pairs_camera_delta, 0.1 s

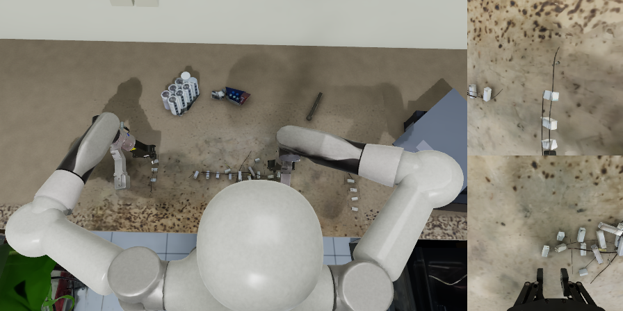R 155 50 1186, 1 32 95, -100 -6 2, 24. L -286 3 1248, 39 30 87, -92 20 34, 0. Camera 1220, 1 -36 -93

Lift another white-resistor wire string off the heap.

R: position x=-63 y=+0 z=+7 rotation rx=-1.0 ry=-0.4 rz=-2.0 grip=-1 | L: position x=-14 y=+7 z=+18 rotation rx=-0.4 ry=+1.4 rz=+2.1 grip=-1
